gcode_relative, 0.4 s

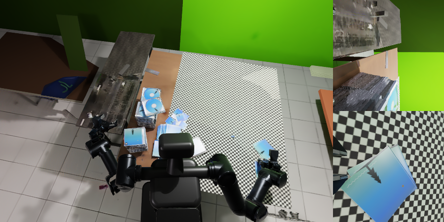R 156 -659 18, 56 -10 -82, -14 -99 2, 29. L 464 429 183, 88 -38 -27, -39 -92 1, 107. Camera -170 34 1365, 49 0 -87, -2 -100 -1

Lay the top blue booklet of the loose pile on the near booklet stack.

T1 G91 G1 X-5.7 Y0.4 Z0.2 A0.0 B-0.1 C0.1 S28.4
